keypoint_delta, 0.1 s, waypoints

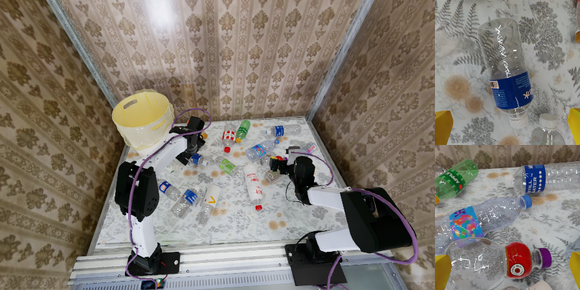R 293 712 475, -8 39 92, 100 4 7, 94. L -150 688 506, -14 90 41, 61 -24 75, 89. Camera 823, -3 78 62, 100 3 0

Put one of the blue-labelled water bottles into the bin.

L510498518494530460529506443
